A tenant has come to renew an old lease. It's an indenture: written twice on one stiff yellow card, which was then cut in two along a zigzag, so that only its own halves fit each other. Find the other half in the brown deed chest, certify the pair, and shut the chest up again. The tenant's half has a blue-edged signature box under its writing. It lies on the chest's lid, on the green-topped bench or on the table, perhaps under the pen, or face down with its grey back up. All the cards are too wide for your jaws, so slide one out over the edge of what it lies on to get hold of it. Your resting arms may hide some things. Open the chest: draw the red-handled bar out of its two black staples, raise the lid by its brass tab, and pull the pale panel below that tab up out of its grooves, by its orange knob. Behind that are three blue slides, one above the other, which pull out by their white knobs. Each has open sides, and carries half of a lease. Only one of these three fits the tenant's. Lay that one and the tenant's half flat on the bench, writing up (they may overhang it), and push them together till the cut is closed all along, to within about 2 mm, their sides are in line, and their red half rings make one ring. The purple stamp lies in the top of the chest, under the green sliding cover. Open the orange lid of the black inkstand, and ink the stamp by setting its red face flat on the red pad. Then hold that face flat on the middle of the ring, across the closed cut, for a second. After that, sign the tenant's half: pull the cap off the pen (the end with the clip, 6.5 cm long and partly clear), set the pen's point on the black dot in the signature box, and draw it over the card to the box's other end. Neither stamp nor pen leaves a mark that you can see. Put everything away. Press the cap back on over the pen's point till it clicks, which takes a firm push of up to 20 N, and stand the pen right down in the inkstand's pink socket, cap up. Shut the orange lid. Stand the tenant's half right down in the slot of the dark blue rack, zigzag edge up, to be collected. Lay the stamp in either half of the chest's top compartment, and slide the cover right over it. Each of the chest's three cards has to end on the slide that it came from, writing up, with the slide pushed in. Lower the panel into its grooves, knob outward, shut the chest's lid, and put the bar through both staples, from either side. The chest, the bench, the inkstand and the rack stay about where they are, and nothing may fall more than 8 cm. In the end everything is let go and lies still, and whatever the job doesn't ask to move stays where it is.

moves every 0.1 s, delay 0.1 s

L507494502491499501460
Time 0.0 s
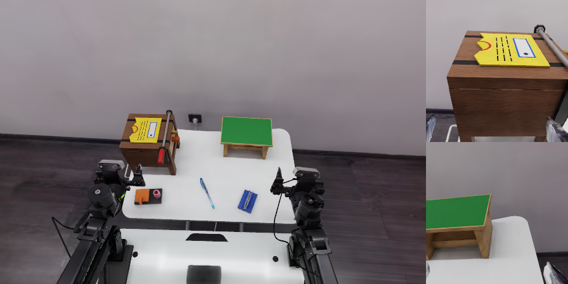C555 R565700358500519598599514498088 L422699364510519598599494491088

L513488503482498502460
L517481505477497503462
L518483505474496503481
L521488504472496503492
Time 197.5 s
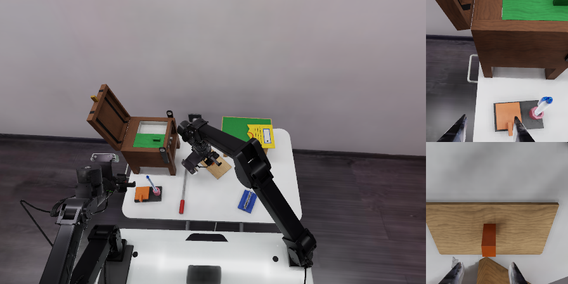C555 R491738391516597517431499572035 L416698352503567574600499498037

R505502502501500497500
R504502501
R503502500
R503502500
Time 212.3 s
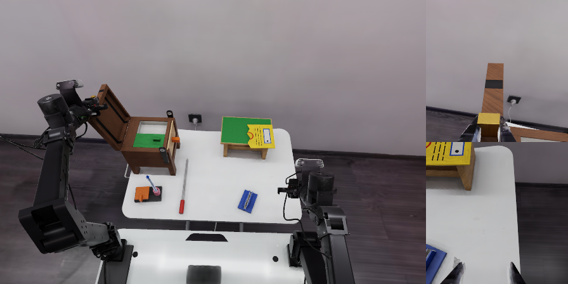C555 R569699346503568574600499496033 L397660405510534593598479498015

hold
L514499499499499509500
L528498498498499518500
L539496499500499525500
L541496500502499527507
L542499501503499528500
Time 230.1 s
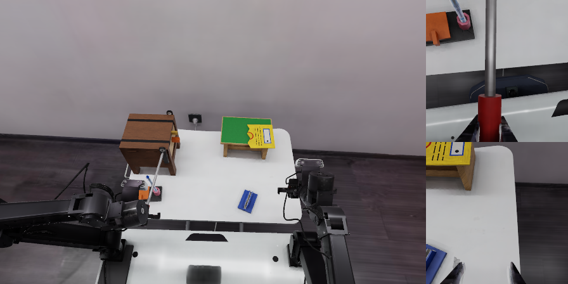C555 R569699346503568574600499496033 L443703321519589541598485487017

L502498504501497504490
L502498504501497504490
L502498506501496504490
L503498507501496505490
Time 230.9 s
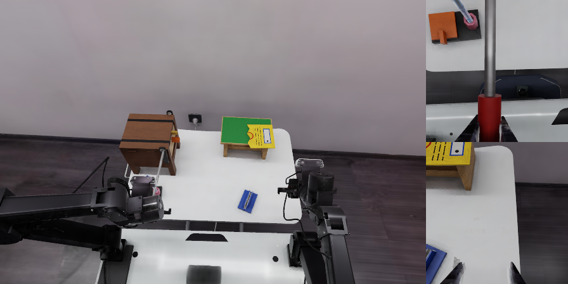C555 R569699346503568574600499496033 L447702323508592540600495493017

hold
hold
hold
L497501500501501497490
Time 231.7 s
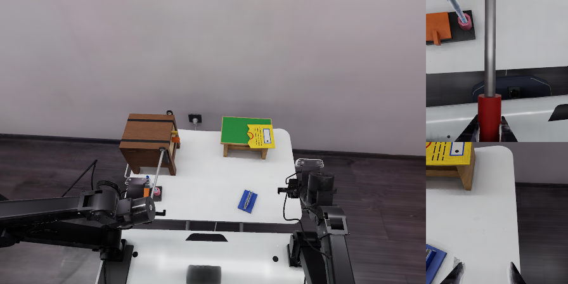C555 R569699346503568574600499496033 L445702322517590541599486490017

L489505497502504494490
L492503498502502497490
L496502499
L498501501
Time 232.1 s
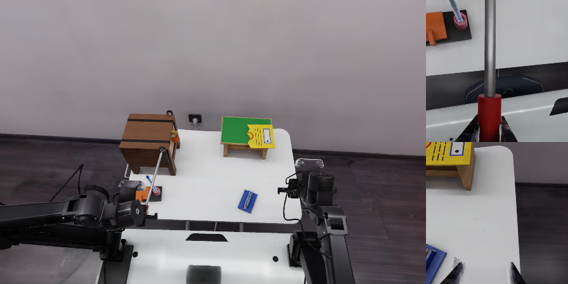C555 R569699346503568574600499496033 L442703321525588541597480485017

L498501502
L498501502
L498501502
L498501501
hold
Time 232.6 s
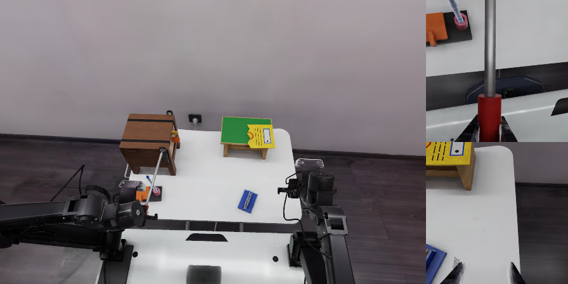C555 R569699346503568574600499496033 L442703321524588542597480485017

hold
hold
hold
L501500500500500501490
L503500500500500503490
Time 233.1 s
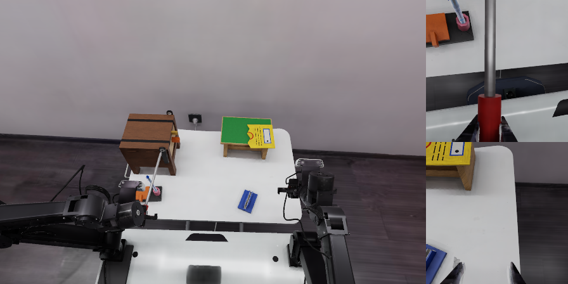C555 R569699346503568574600499496033 L442704321523588542597481485017

L505499502499499505490
L506497503499498506490
L507496504499498506490
L506497503499498505490
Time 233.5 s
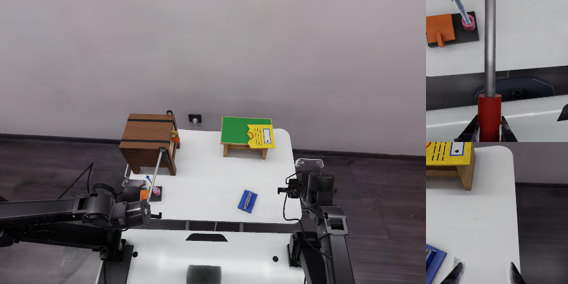C555 R569699346503568574600499496033 L443704322516589542599488488017

L506497503499498504490
L506497503499498504490
L507497504499497504490
L506498504500497504490
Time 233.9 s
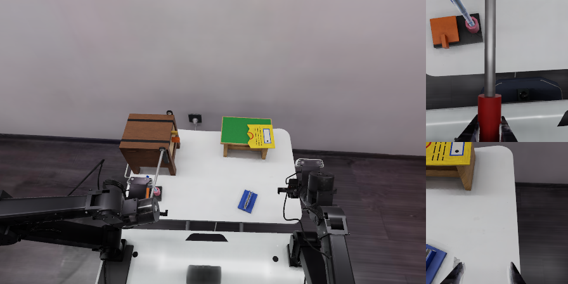C555 R569699346503568574600499496033 L445703324508590542599495491017

L504498503500498502490
L504498504500498502490
L506497505500497502490
L506498505499497503490
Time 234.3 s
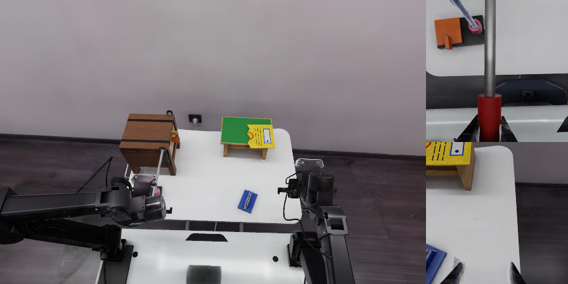C555 R569699346503568574600499496033 L447703325503591542600500494017

L506497505499497503490
L505498503
L504498503500499501490
L505498504500498501490
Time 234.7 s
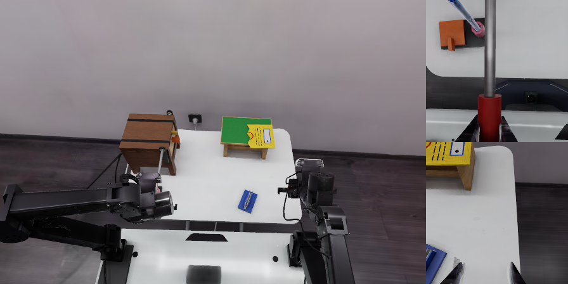C555 R569699346503568574600499496033 L449702327498591541600504498017

L506498505499497502490
L505498504
L503498502
L502499500
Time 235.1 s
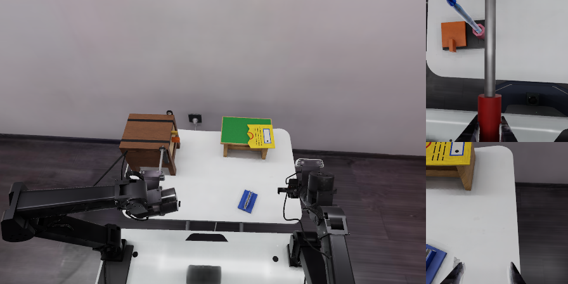C555 R569699346503568574600499496033 L450702328494591541600506501017

hold
hold
L499499505500503496490
L496498510499506492490
L498498522499506493490
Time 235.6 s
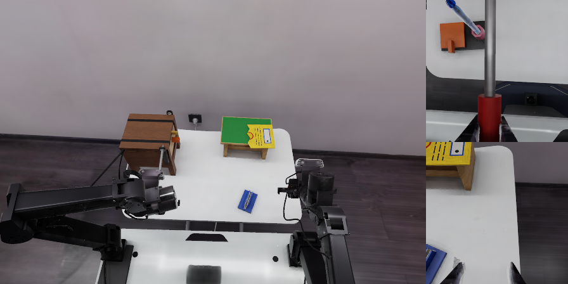C555 R569699346503568574600499496033 L450702329498591540600503500017

L501499532500505497490
L504500540501504499490
L505499543500504499490
L505498543500503499490
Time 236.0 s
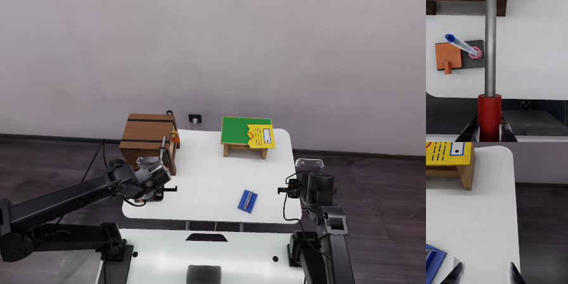C555 R569699346503568574600499496033 L449702342502592540600499498017

L505498542500504499490
L505498536499503498490
L506498531498503498490
L503499525496502499490
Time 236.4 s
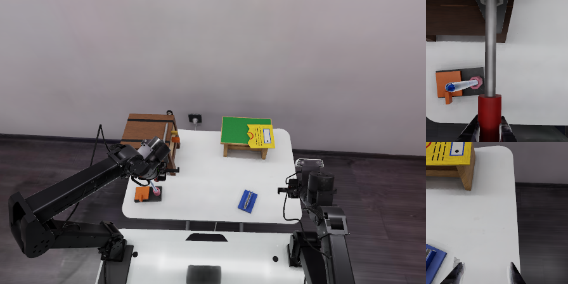C555 R569699346503568574600499496033 L449701357501592539600500497017

L500500523495501500490
L500500513497501500490
L501500505
hold
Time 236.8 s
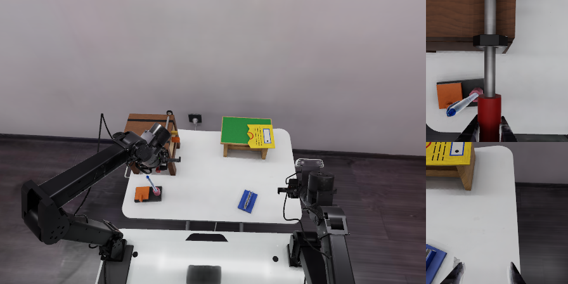C555 R569699346503568574600499496033 L449701364501594535600500497017

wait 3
L500500499499502499490
L499500499499504499490
L500500499500504499490
hold
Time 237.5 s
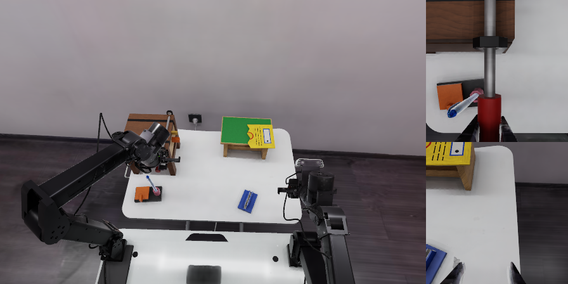C555 R569699346503568574600499496033 L449701364502594534600500494017

L500500503
L500500506
L501500506
L501500507
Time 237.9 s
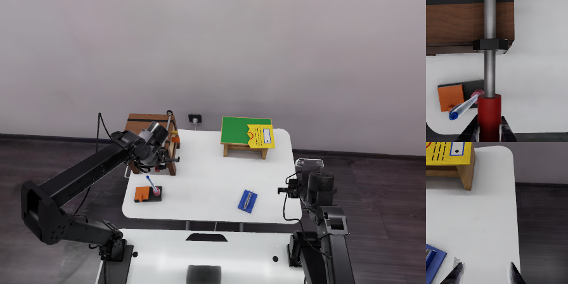C555 R569699346503568574600499496033 L449701365503594534600500493017

L502499508
L502499507
L501500507
L501500508
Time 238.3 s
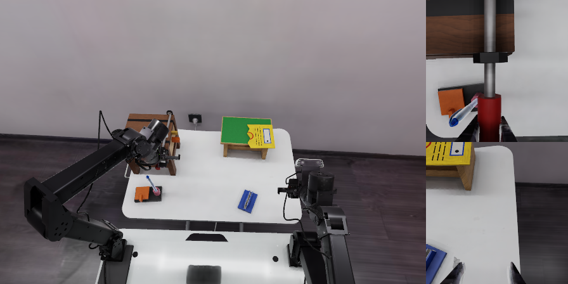C555 R569699346503568574600499496033 L449702367502594534600500493017

L501499507
L501499510
L501499513
L501499513503499500490
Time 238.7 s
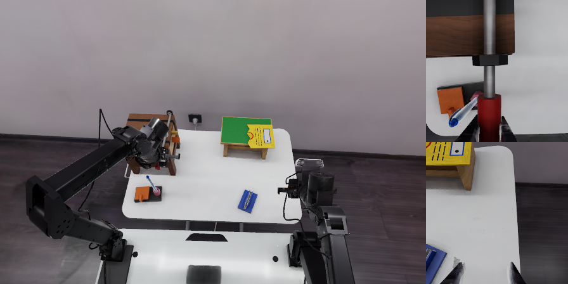C555 R569699346503568574600499496033 L449702367503595531600499492017

L500500500500500500490
hold
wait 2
L499500497500499501490
L497499494
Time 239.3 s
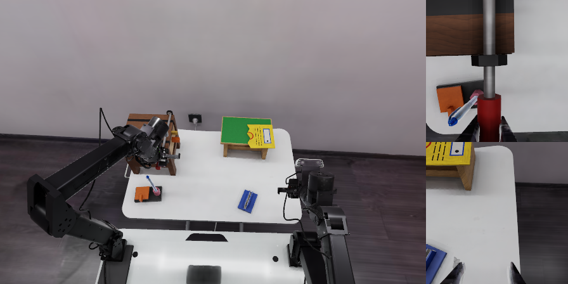C555 R569699346503568574600499496033 L449702367503595530600499492017

L499498492501499501490
L502497491
L501498494
L501498498
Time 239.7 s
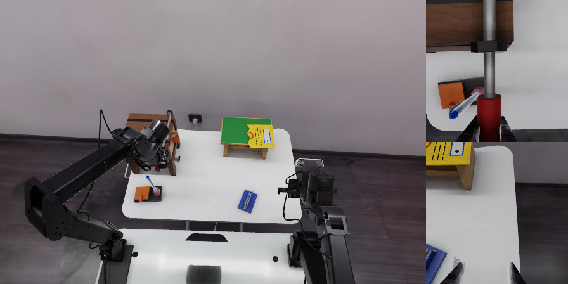C555 R569699346503568574600499496033 L449702365502595531600501492017

L501498499
L501498500
L501498500
L501498500
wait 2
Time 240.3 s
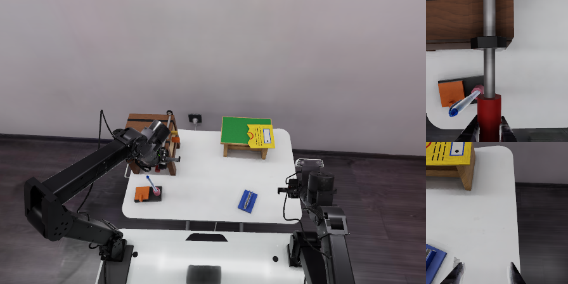C555 R569699346503568574600499496033 L449702364501595531600501493017

hold
hold
L501499500501499499490
L502499500501498499490
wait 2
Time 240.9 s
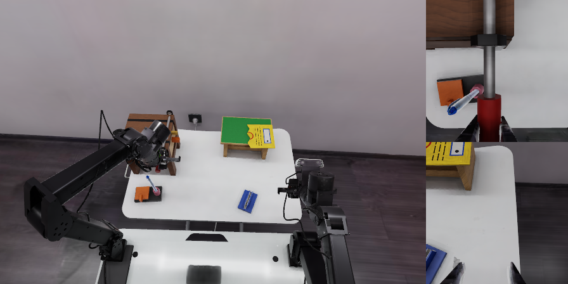C555 R569699346503568574600499496033 L449702364501595531600500494017

L500499504
L500499508
L501499508
L501499510
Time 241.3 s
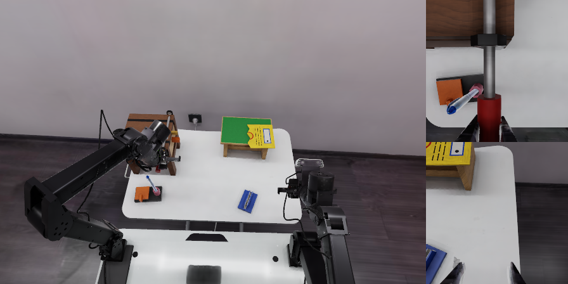C555 R569699346503568574600499496033 L449701364502595530600500495017

L501499512
L501499511
L501499511
L501499513
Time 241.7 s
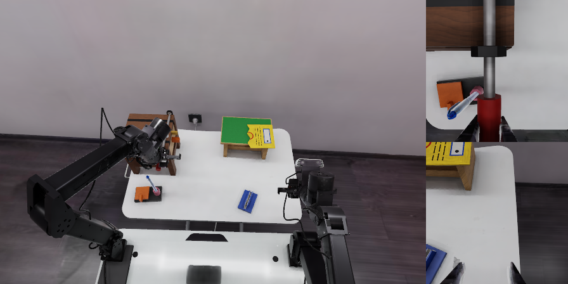C555 R569699346503568574600499496033 L449701366501595530600500495017

L501499512
L501499512
L501499513
L501499512
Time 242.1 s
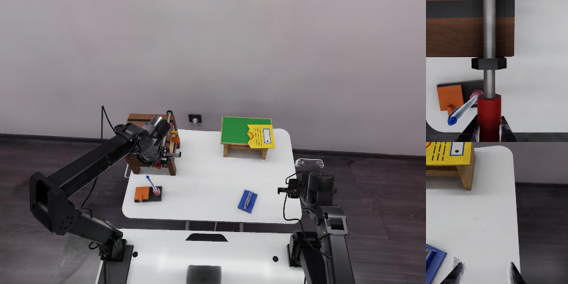C555 R569699346503568574600499496033 L449701368502596529600500495017

L501500512
L501500514
L500500500500500500490
L500500500
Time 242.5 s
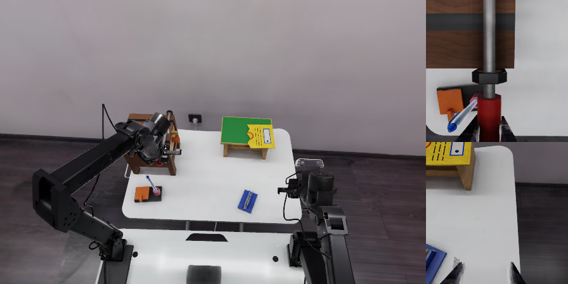C555 R569699346503568574600499496033 L449702370502596529600500495017

hold
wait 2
L498500495499499500490
L497500489497499501490
L497500485497500501490
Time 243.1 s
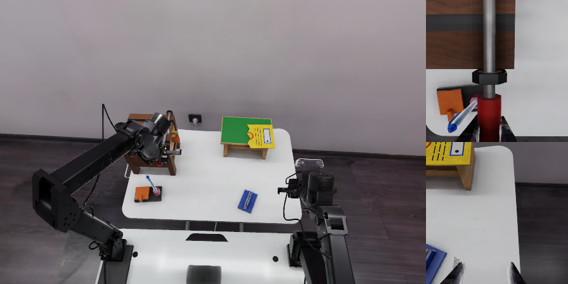C555 R569699346503568574600499496033 L449702370502596530600500495017

L497500482497500501490
L499499483
L501498484498500499490
L501498487
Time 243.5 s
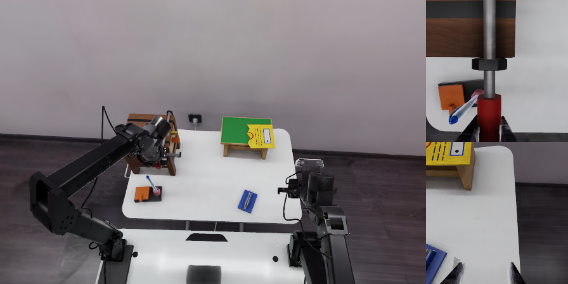C555 R569699346503568574600499496033 L449701367500596530600501496017

L501498489497501499490
L501499491497501499490
L501499491497501499490
L501498492497501499490
L501498491497501499490
L501499491497501499490
L501499491497501499490
L501498492497502499490
L500498492497503499490
L500498491497503499490
L500499492497502499490
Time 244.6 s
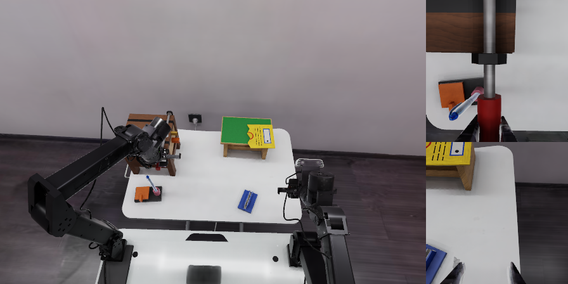C555 R569699346503568574600499496033 L449701366500596530600501495017

L501499495498502499490
L501498499498502499490
hold
L501499502
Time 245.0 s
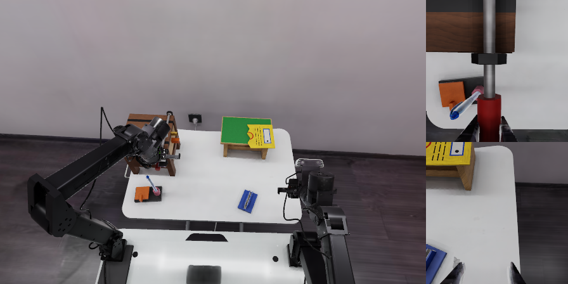C555 R569699346503568574600499496033 L449701366501596529600501495017

L502499505
L502499505
L500500500500500500490
hold
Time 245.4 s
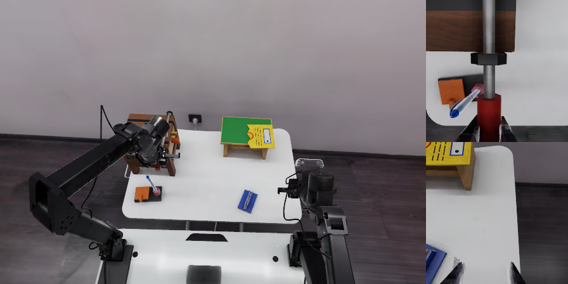C555 R569699346503568574600499496033 L449701366501597526600500495017

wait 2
L501499497499501500490
L502498493498502499490
L502498493
L502498493
L502498494
L502498494
L502498494
L502498493
L502498493
L502498494
L503498494
L505498494
L505498494
L505498494
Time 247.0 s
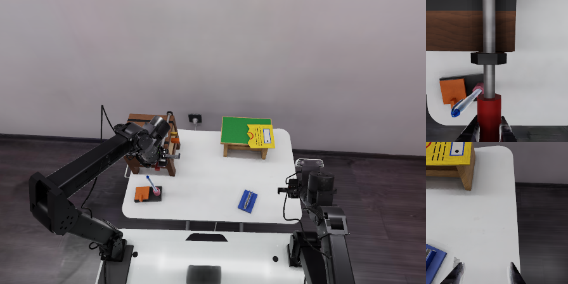C555 R569699346503568574600499496033 L448701366500596526600501494017

L505498497498501498490
L505498500498501498490
L505498501498501498490
L505498504
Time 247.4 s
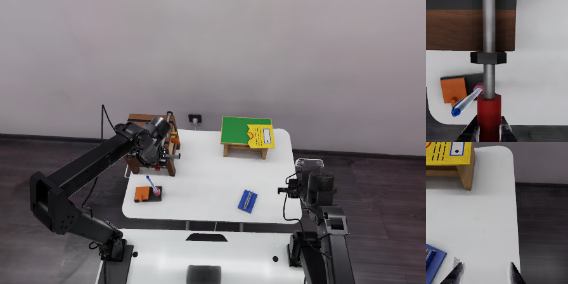C555 R569699346503568574600499496033 L448701365499597526600502494017

L505498507
L500500500500500500490
L500500500500500500490
hold
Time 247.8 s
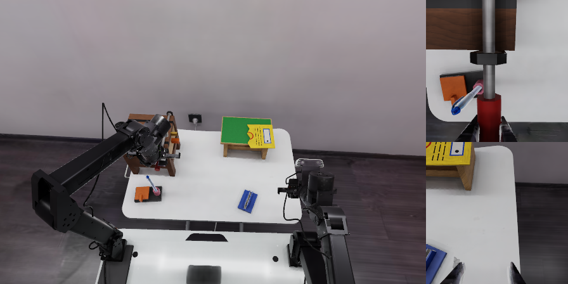C555 R569699346503568574600499496033 L448701365500597523600502494017

hold
L503499497498500498490
L506497494497501497490
L506498494497501497490
L505498495497501498490
L505498495497501498490
L505498495497501498490
L505498495498501497490
L505498495498501497490
L505498495498501497490
L505498495498501497490
L505498495498501497490
L505498495498501497490
L505498495498501497490
L505498495498501497490
L505498498498501497490
L505498501498501497490
L505498502498501497490
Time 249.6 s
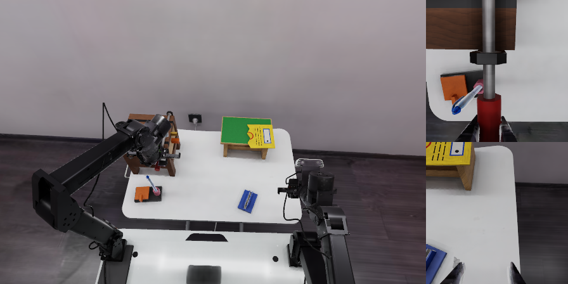C555 R569699346503568574600499496033 L448701365499597522600502494017

L505498505499501497490
L506498508
L500500500500500500490
L500500500500500500490
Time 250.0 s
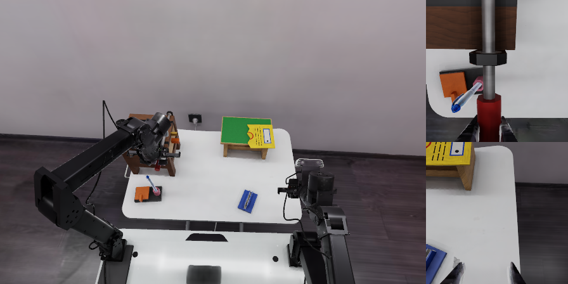C555 R569699346503568574600499496033 L448701365500598519600502494017

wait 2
L503499498499501499490
L505498495498501497490
L505498495498501498490
L505498495498501498490
L505498495498501498490
L505498495498501498490
L505498495498501498490
L505498495498501498490
L505498495498501498490
L505498495498502498490
L504499497499501498507
L503500498
L502501499501500499500
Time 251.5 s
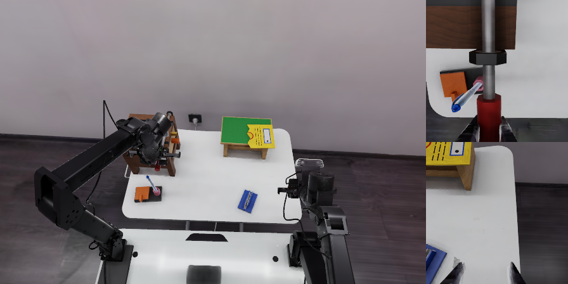C555 R569699346503568574600499496033 L448701365499598520600502494017

L501502501
L501502501
hold
hold
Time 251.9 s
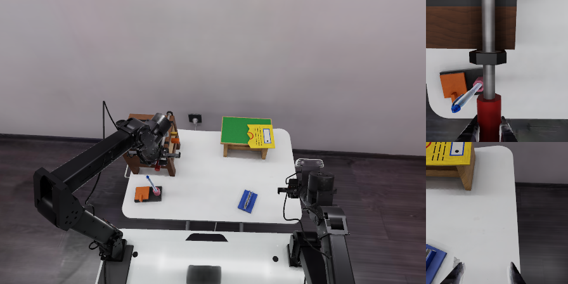C555 R569699346503568574600499496033 L448701365499598520600502494017

hold
L501502501
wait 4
L501502503
L501503506
L501502506
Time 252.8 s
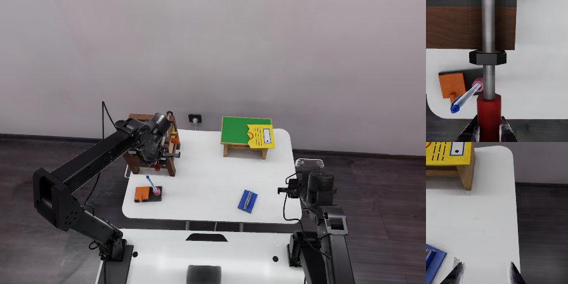C555 R569699346503568574600499496033 L449702366500598521600501495017

L500502507
L500501508
L500501508
L500501508
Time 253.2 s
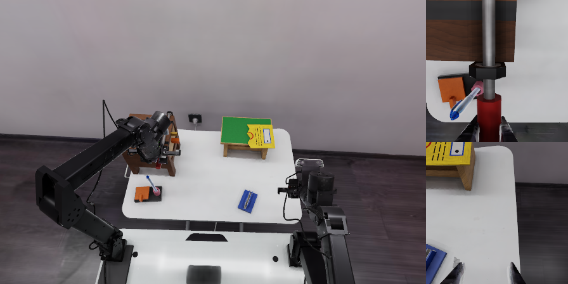C555 R569699346503568574600499496033 L449702368501598521600500495017

L501502509
L501502509
L501501509
L501501510
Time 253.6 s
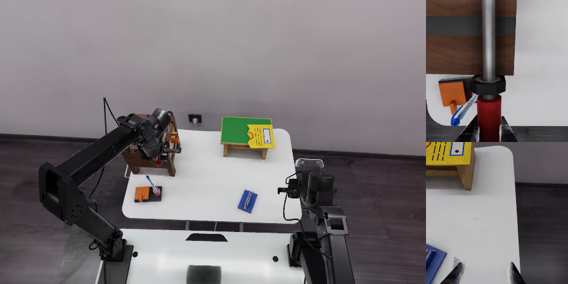C555 R569699346503568574600499496033 L449702370501598521600501494017

L500501509
L500501506
L500501505
L500501505
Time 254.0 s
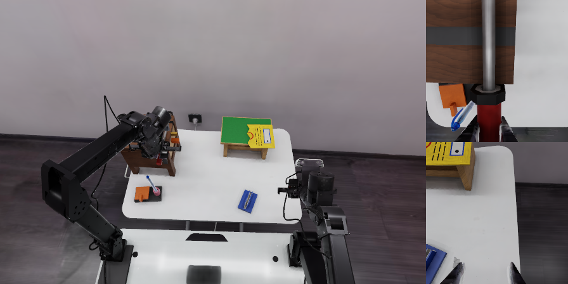C555 R569699346503568574600499496033 L449702371501598520600500494017

L500501505
L500501505
L500501505
L501501504
L501501504
R496504511504506508522 L501501504502499501520
